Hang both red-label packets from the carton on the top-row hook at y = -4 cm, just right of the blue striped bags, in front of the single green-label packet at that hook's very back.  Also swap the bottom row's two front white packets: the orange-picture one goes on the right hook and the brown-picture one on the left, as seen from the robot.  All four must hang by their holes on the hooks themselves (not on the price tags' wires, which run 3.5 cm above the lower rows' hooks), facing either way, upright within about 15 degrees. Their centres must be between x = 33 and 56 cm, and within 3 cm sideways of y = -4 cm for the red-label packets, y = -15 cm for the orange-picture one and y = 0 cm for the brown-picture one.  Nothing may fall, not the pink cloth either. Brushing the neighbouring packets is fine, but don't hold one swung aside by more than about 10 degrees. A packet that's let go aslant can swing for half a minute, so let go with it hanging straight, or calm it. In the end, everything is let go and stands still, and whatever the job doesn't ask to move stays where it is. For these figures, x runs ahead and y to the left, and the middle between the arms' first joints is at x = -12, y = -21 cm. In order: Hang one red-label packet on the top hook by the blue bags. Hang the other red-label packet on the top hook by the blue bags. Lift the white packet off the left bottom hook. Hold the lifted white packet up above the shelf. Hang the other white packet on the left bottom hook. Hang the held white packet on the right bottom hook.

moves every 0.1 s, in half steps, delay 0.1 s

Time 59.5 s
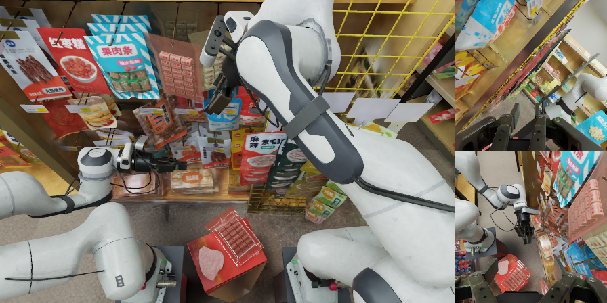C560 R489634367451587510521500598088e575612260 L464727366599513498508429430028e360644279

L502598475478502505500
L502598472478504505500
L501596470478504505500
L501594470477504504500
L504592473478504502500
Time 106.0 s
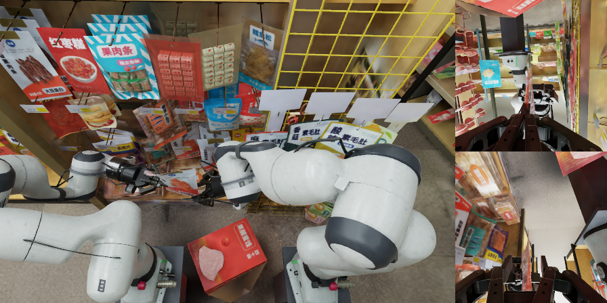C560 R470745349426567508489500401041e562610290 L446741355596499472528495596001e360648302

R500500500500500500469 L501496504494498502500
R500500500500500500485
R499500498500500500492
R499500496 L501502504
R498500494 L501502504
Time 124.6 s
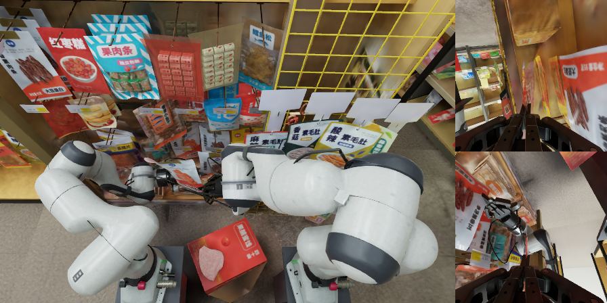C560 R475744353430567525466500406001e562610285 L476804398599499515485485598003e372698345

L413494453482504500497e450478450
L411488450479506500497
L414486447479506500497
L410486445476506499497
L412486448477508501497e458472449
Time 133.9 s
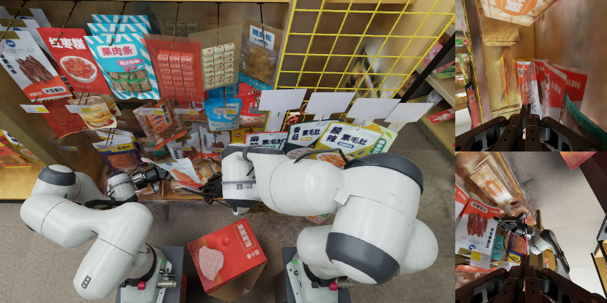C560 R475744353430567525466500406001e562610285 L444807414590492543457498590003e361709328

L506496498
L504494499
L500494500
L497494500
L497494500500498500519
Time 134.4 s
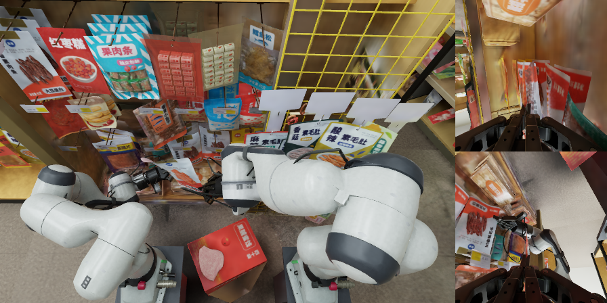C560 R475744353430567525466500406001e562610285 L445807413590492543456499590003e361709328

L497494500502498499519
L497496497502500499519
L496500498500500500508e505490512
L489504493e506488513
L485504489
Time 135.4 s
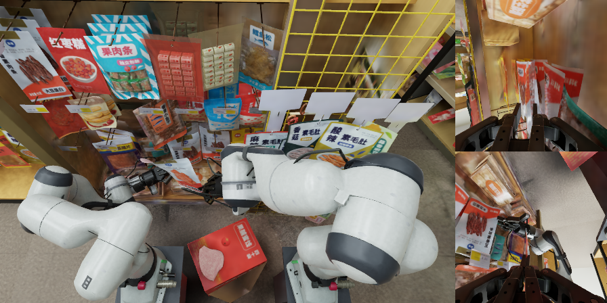C560 R475745353430567525467500406001e562610285 L439807411589492546454499589029e359707326

R488500492498488501500 L442476418496524508515
R489500493498490501500 L459472420495526507500e478446477
R491500495497490503500 L470458415492532506500e478438474
R491500495497490503500 L476446413491536505500
R489502496497490503500 L479442416493534504500
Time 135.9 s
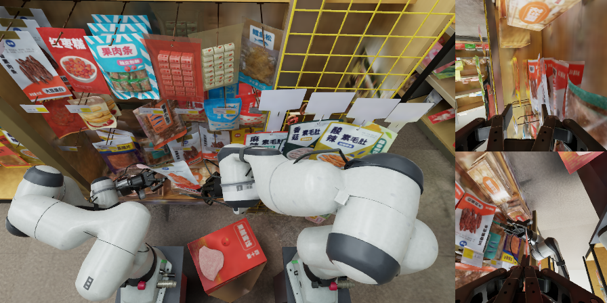C560 R474744351429568520474502404001e562610285 L430804399593496537463497593050e355699322

R491502495497490503500 L486430421494536502500e485434476
R491504495497490503500 L490422422493538501500e487436475
R489504493497490503500 L494414427494540500500
R492504496497492503500 L493436445494530500500
R492504496495492504500 L495436447494530500500e495458481
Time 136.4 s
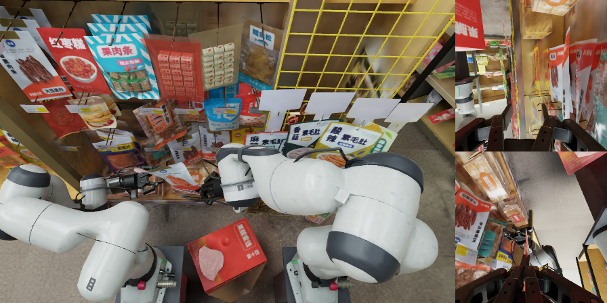C560 R473744350428567517480502402001e562610285 L428791388598495519481497598050e353689318

R492504496495492504500 L499432443494532500500e495460481
R491504495494492502500 L499420440495536497500
R492504496496494501500 L496436451496528498500
R492504496496494501500 L493436448494530500500
R489502496497492503500 L494432443494534500500
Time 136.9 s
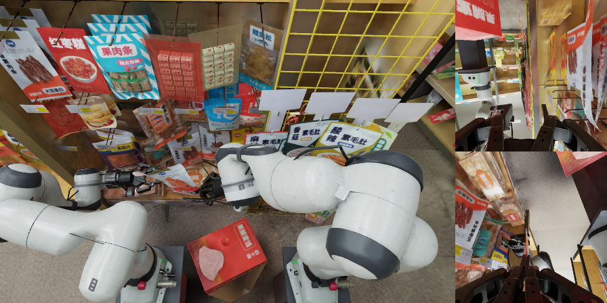C560 R472744349427568513484502401001e562610286 L428778381600492505495496600050e352682315

R487502497495492504500 L494420437496538498500e503454487
R489500499495494504500 L493438448496532501500e501464486
R490502501495496504500 L493436448494530502500
R491502502495496504500 L495432444494528502500
R491500502497496503500 L496424436496532501500
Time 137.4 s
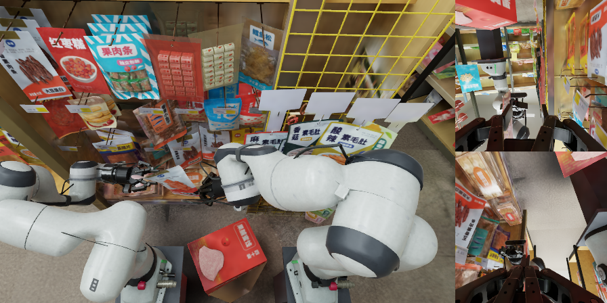C560 R471744349427567510488502401001e562610287 L429766375599489490509495599050e352676314

R491500502 L495442447494526502500
R490500503 L497446450494522505500
R491500505 L500452453494518505500
R491500505 L503454453494518505500
R493498504 L502458456494516505500
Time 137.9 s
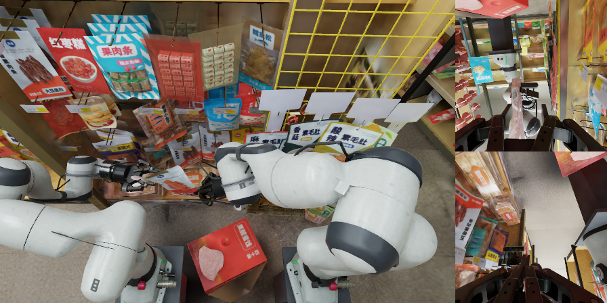C560 R471745348426567509489501401001e562610289 L431754367597486479520494598050e354668312

R496498501 L499466462494514508500e503466476
R498498501 L496474467494512508500e503474479
L494480471494510508500
L494486474495508507500
L495488475495508507500
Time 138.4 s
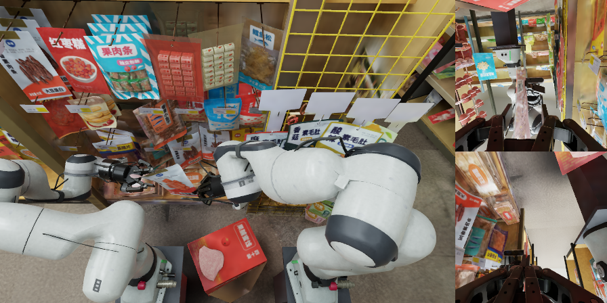C560 R470745349426567508489500401001e563610291 L433747363596486476523494597050e354663308

L496488477494508508500
L498488478494508508500
L496492483494508508500
L494496487495508509500
L492500491495508509500
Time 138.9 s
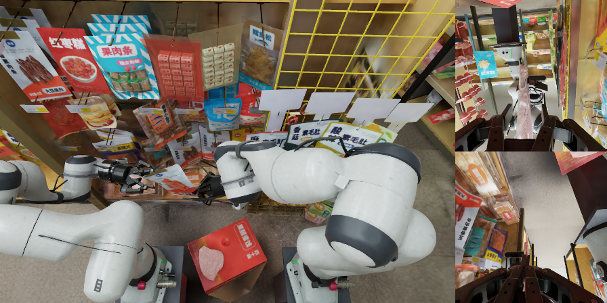C560 R470744349426567508489500401001e563610291 L434745360596486476524494597050e354660307

L489502493494506508500
L489504493494506508500
L491504495495506507500
L491504495495506507500
L492504496498504504500
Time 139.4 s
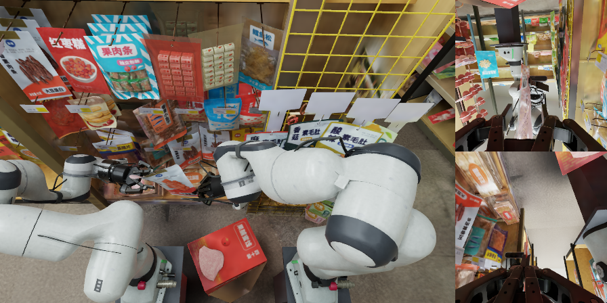C560 R470744349426567508490500401001e563610291 L434744360596487475525496597050e355659306

L493502498
L494500500
L496500501
hold
hold
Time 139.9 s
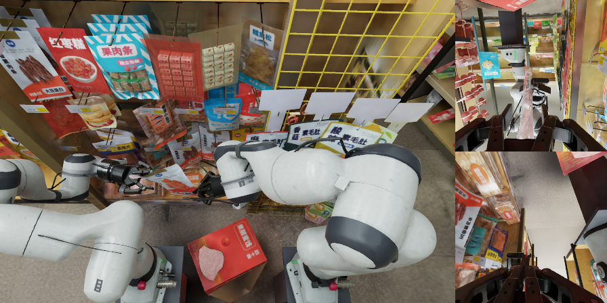C560 R470744349426567508490501401001e563610290 L433745359596489473526497596050e355658306

R500502497
R502502496
R500502497
R500502497
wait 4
L507506499499500496486
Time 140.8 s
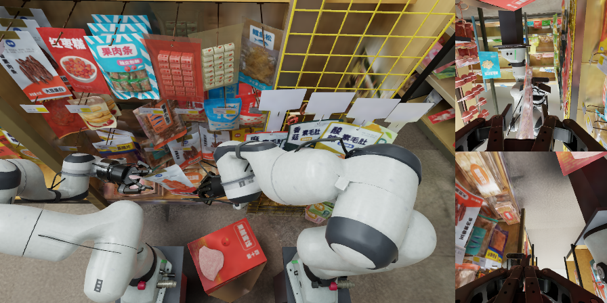C560 R470744349426567508490501401001e563610290 L433745359596489473527497596050e355659306

L512512495499498490486
L525520489499496483486
L538530483498494473500
L535528486499494477500
L544522487500494479500
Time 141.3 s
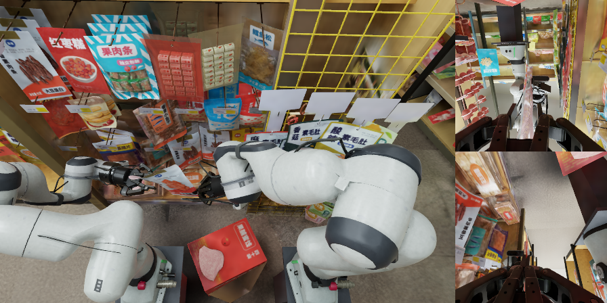C560 R470744349426567508490501401001e563610290 L435746358595483474525497597036e354662306

L543514490501496483500
L540510492502496490500
L532510494503496495500
L530508493
L532508494
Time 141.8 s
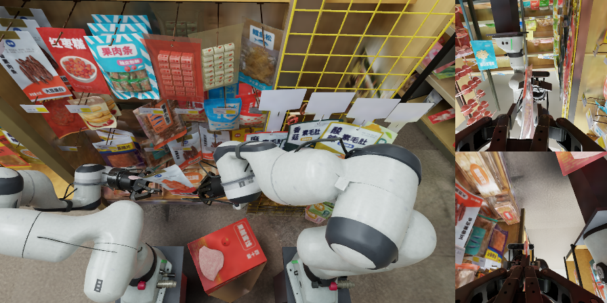C560 R470744349426567508490501401001e563610290 L440747356593473476524495597036e351670306

L533506493
L536506493
L533504496
L531504497
L530502498e502494499
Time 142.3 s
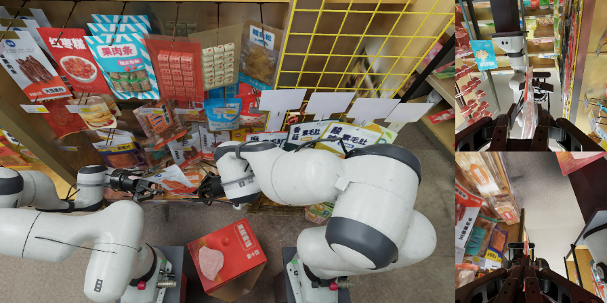C560 R470744349426567508490501401001e563610290 L443747355593473475524495597036e351670306

L527502501
L524502501
L518504500
L517504501
L516504500501494502464
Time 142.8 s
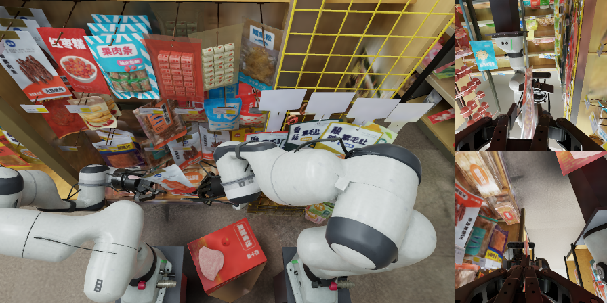C560 R470744349426567508489501401001e563610290 L444747354593473475525495597036e351670306

L516504500501494502464
L513502500501496502464
L508500501500496500481
L504498502
L503496503
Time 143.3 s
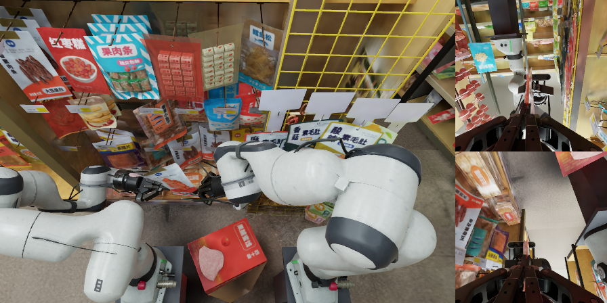C560 R471745349426567509489501401001e563610290 L446748354593474476524494597003e351670306

L503496503
L503496503
L503496503
L503496503
L503496503
L503496503
R496498498 L503496503
R496498498 L501496502
R496498498 L501496502
R496498498 L501496502
R495498497
R495498497
R495498497
R495498497
R495498497498498501540
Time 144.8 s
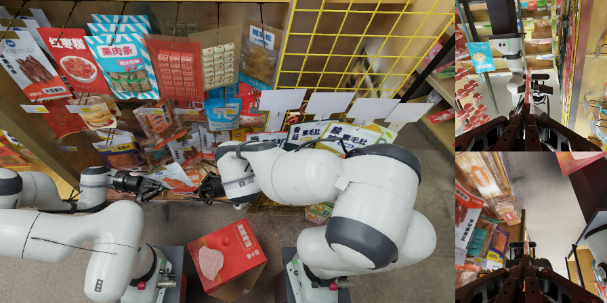C560 R471745349426567509489501401001e563610290 L446747354594474477522494597001e351670306

R496498495498498501540
R495498494498498501540
R499502496500498500534 L498502494
R503504497499498498521 L493504495
R506504500499500498508 L493506495
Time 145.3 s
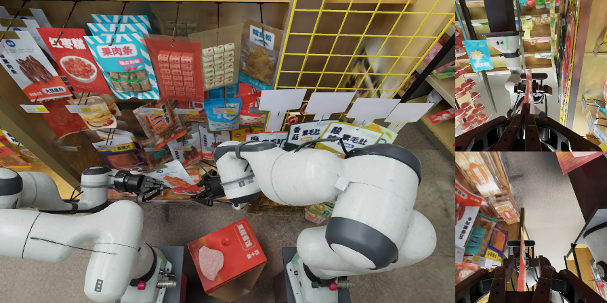C560 R470744349426566508489500401042e563610290 L447746355594472479521495598001e351670306

R504504502 L493506495
R504504502 L493504495
R504504502 L496504495
R504504502 L496504495
R504504502 L499504496
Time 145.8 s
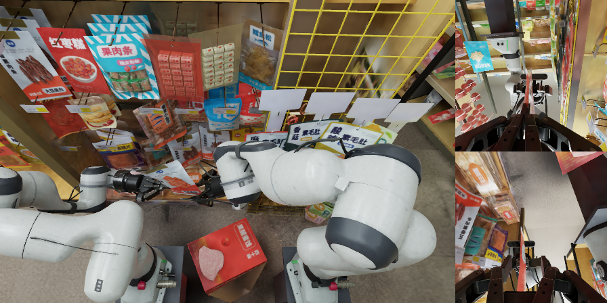C560 R470744349426566508489500401050e563610290 L446747355594474479521495598001e351669306

R504504502 L499504496
R504504502 L497502497
R503502500 L496502498
R503502500 L496500501
R502502499 L488502502
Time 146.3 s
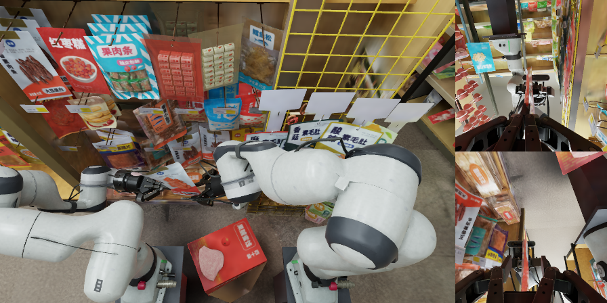C560 R470744349426567508489500401050e563610290 L446747355594475477522494597001e351669306

L483502504
R500502497 L462512511
R502502499 L446520517
L444544529494494505500
L451564541489490509500
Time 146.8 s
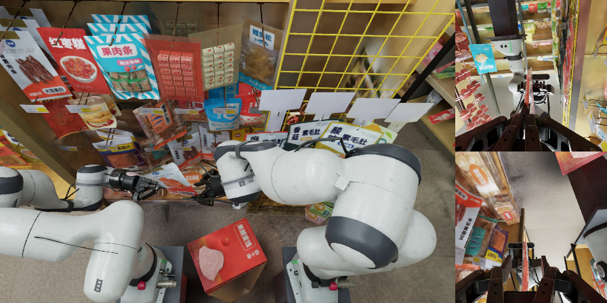C560 R470744349426567508489500401050e563610290 L441749356594476477522494597001e351669306

L473554533490492506500
L492564538485490507500e490554506
L507576546484488509500e490562506
L513586552481486511500
L514594557479482512500
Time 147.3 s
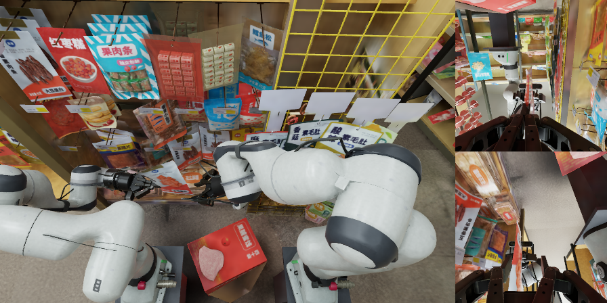C560 R470744349426567508489500401050e563610290 L435757361597483482518498598001e351671308

L512598558480482514500
L512596558480480514500
L517594561478480514500
L523592562476480512500
L526582559478480508500e496566508
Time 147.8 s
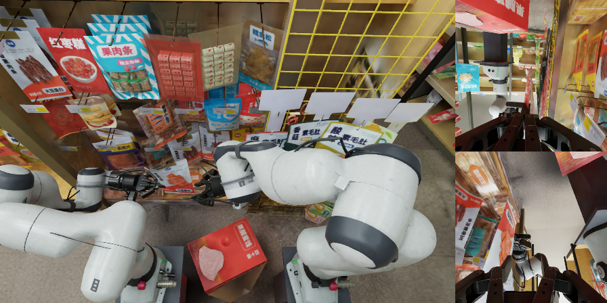C560 R470744349426567508489500401050e563610290 L436775369599496491510509599001e351678312

L544578552478480505500e496574508
L560574546480482501500
R501500502 L565566540480484498500
R504500502500504500500 L576560535483486496500
R505500503500508500500 L584560534482486494500
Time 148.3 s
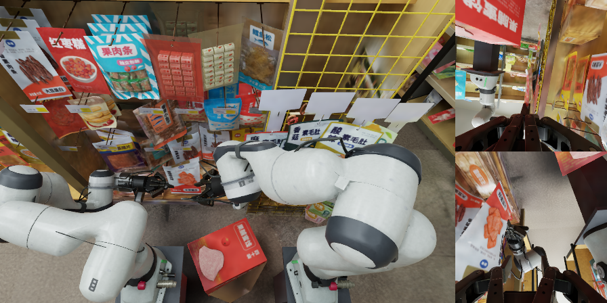C560 R470744349426567508489500401050e563610290 L443788374600502496503516599001e352686316

R507500505501510502500 L585558533482486494500
R505498506501512502500 L587558532482486494500
R506496508501516502500 L590560532481486495500
R505496509503516503500 L585558530481486495500
R508494509504518502500 L588554536482488494500
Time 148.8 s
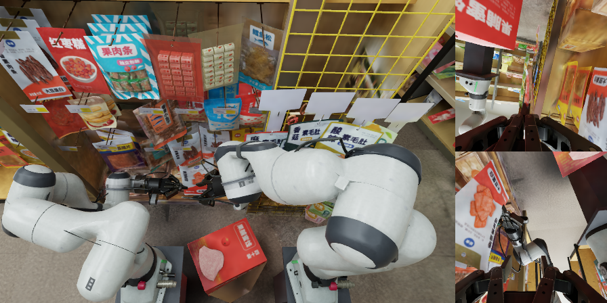C560 R472745350427568510485498401050e563610290 L458798377600502498501521598001e355696322

R509494511504516502500 L584550541482488494500e536566546
R508492509507514502500 L573540543485488494500e536552546
R508492509507514502500 L564532545487488497500
R508492509508514501500 L553526544490490498500
R508490509508512501500 L543518542493490498500
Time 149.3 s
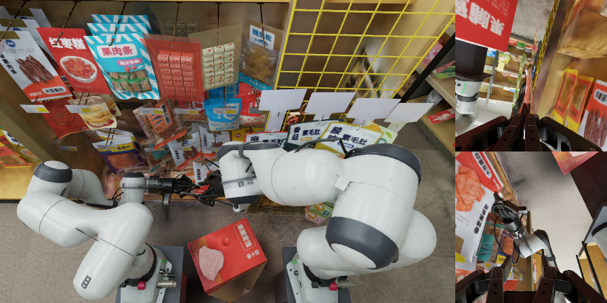C560 R473746351428568515476497403050e563610290 L471804381600501499500527596001e361704330

R506490508508510501500 L536512540495488497500e526518531
R506488510508510501500 L531512537493488495500e524514529
R506488510508510501500 L529512531495490497500
R506488510510510499500 L525512523495492497500
R506486510511510501500 L521510522495492497500
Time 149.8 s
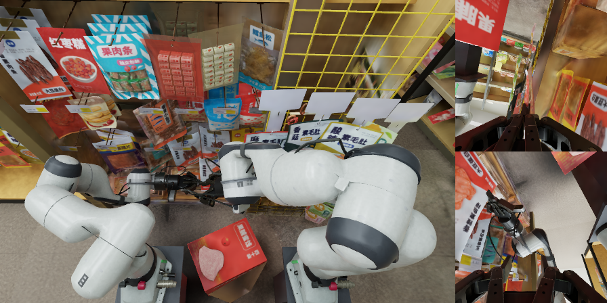C560 R474746351429568518472496404050e563610290 L476805386600501500500527596001e365705336

R505486512511510501500 L518508521495490497500e521506522
R505484512510510502500 L518506521495490497500e521504522
R506486513511510501500 L518508519495492497500
R506486513511508501500 L513506510495494497500
R505486512510506499500 L506504508495494497500
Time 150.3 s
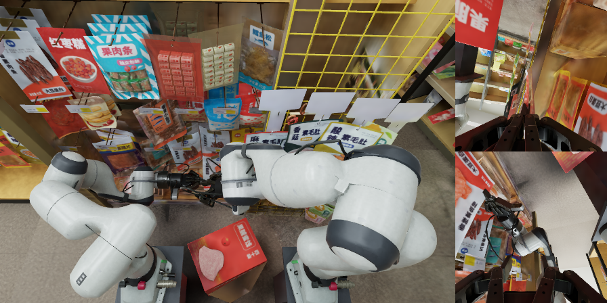C560 R475746352430568521468496405050e562610289 L479806389600501501499528596001e368705339

R505486512508504501500 L501502504495492497500
R505486512508504501500 L500502503495492497500
R505486512508504501500 L500502503495492497500
R503488510508504501500 L500500503495492497500
R504492507507504502500 L501500502496494495500
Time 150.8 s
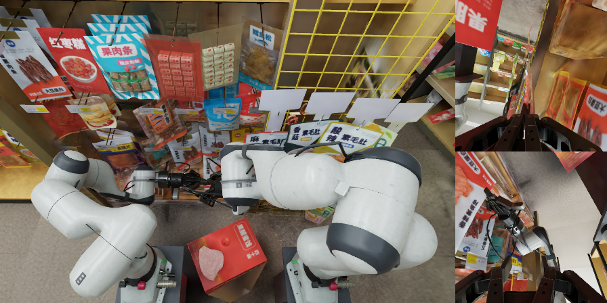C560 R475746352430568522467497405050e562610288 L480807390600502501498528596001e369705340

R505496506
R504500505 L504500499
L506500500
R497502500 L506500500e504500505
R493502498 L506500500
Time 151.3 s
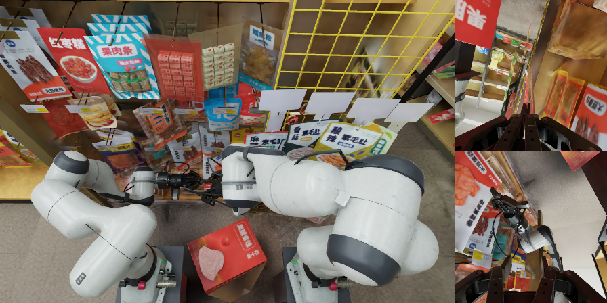C560 R476744353431567526465501406050e562610284 L479807390600500504496530595001e369705340

R495502497
R495502497
R497502497
R497504497
R499504498
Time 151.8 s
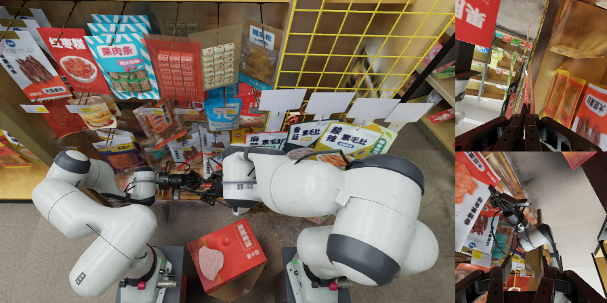C560 R475744353430566526466501406050e562610284 L480807390600500504496530595001e369705340

R499504498
R499504498
hold
hold
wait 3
R498496504
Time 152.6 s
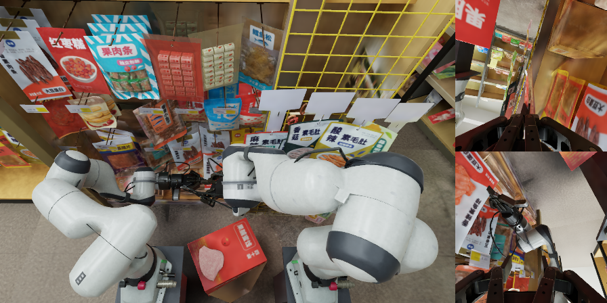C560 R475745353430567525466500406050e562610285 L480807390600500504496530595001e369705341

R498496504
R498496504
R497496503 L496498501
R497496503 L494498502
R498496501 L488494505
L485492507e503480510
L485490507e506478513
L483490504
L481488503
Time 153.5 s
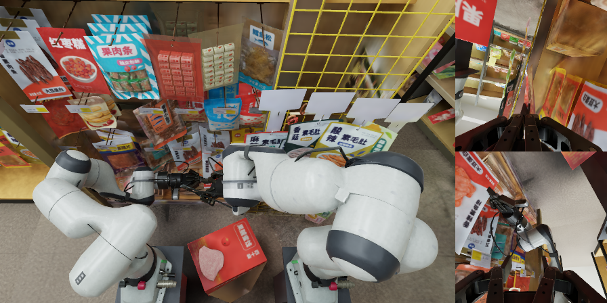C560 R475744353430566526466500406050e562610286 L479806391600498505495530595001e369705341

L483488501501504504500
L483486501
L483488499
L487490497
L491492495e505472512
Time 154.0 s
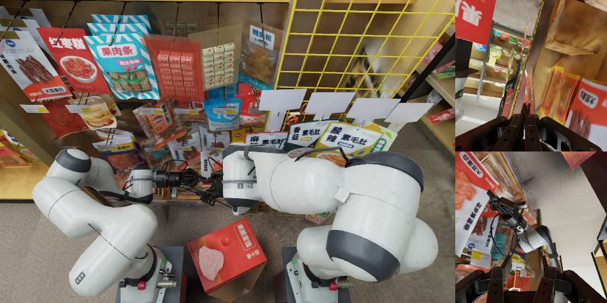C560 R475744353430566526466500406050e562610286 L477805393600498505495529596001e370704341

L492492494e505474512
L494494492
L492494494498504504500
L493492495
L496492495
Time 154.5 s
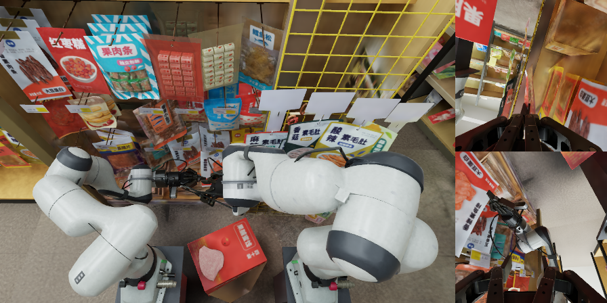C560 R475744353430566526466500406050e562610286 L476805393600499505496529596001e370703342

L498494494
L501496492
L502498493
L502500496
hold
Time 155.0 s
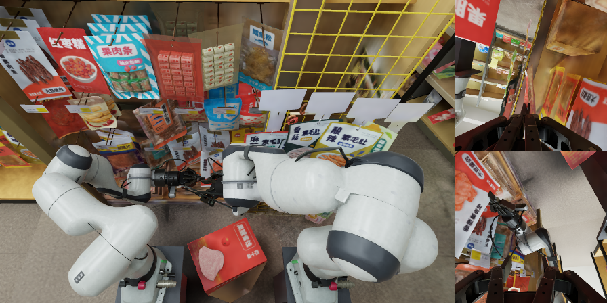C560 R475744353430566526466500406050e562610286 L476804392600500504497529596001e371700343

hold
L498500504
L498500504
L497500505
L495498507
L492498506
L491498508
L491498508
L492498509
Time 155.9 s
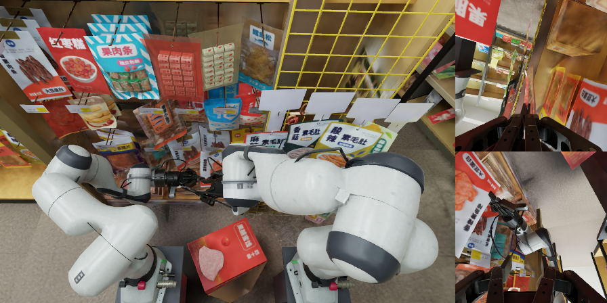C560 R475744353430566526466500406050e562610285 L475804392600500504497530595001e370700343

L493498514
L496500517
L495500522
L498500525
L499500524
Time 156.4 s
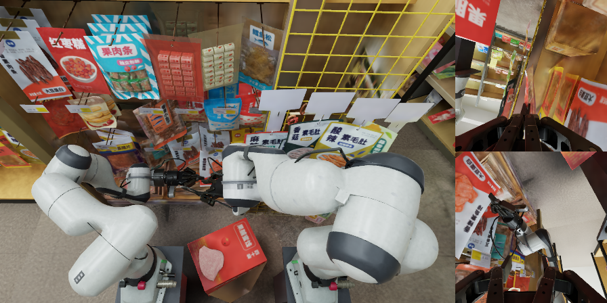C560 R475744353430566526466500406050e562610285 L474804393600501504496530595001e370700343

L502500524
L502502524
L503506526
L503510526e520514517
L505514527502500499499e521518516
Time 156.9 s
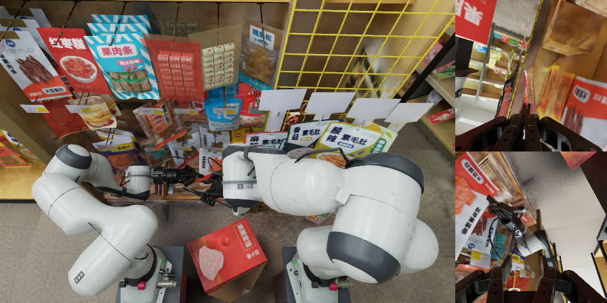C560 R475744353430566526466500406050e562610285 L474804396600501505495530595002e371700343

L505518527
L504516523
L505516525505494496499
L506516526506488495499
L508516525507486496499
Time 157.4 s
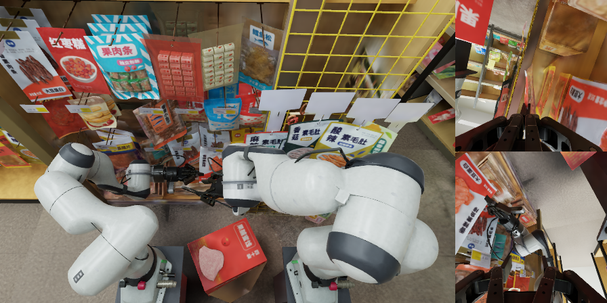C560 R475744353430566526466500406050e562610285 L473805398600502505495529596002e372700345

L510518528512482495499
L511518532515478496499e498534491
L513516531515478496499e497534490
L513516531515476496499
L513516531515474496499
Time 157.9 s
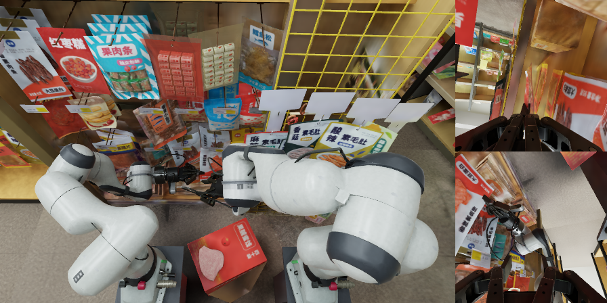C560 R475744353430566526466500406050e562610285 L474806401599501513488523597001e372702345

L512514529516474494499
L513512528519474495499
L515510527520472493498e492544478
L513508525519474495498e497540484
L515510524519474495498
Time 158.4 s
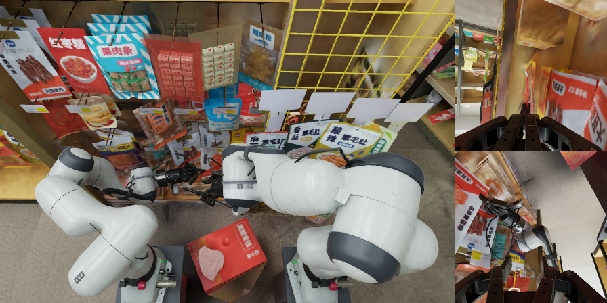C560 R475744353430566526466500406050e562610285 L475807405597498524477517596002e371705343

L515512521520476496498
L513512518519478497498
L511512517516480497498e504534492
L510508518513482497498e507528496
L509506514510486497498
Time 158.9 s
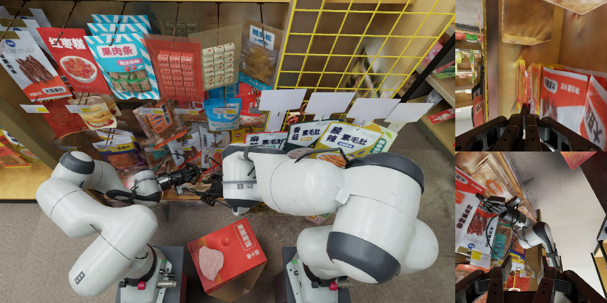C560 R475744353430566526466500406050e562610285 L476808408594494535466508594002e371708341

L511506507509494498498
L511506501507496496498
L511506501506498498498
L511508501506498498498
L512508498506498498498
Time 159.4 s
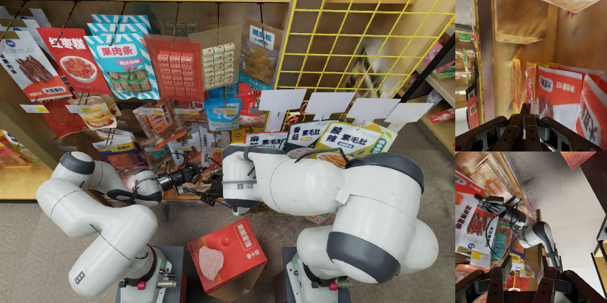C560 R475744353430566526466500406050e562610285 L476808409592493539462507592002e371709341

L510508499506498498498
L507508502
L502508506
L500506506
L498504504
